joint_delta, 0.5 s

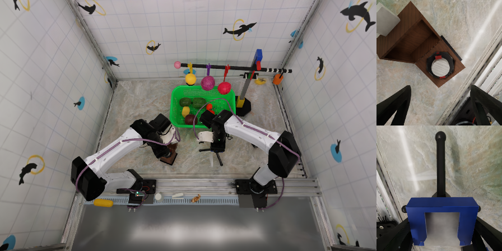R joints 47 90 70 -72 -2 -37, 177 -110 112, -4 0 -100, 99 -12 -4, 56. L joints -41 70 58 -70 4 23, 156 156 133, 7 -15 -99, -89 -45 0, 65. Camera -177 1 945, 50 4 -87, 1 -100 -4

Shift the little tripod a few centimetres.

R499507519501485779493 L500500500500500500499
